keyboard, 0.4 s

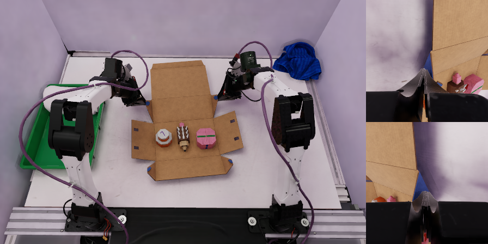R 143 878 655, -55 75 37, 82 57 6, 0. L -159 875 631, 48 75 45, 82 -57 8, 0. Camera 943, 0 85 52, 100 0 0

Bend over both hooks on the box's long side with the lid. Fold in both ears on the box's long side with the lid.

R> d10 f1 w1 q1 L> a7 f1 s6
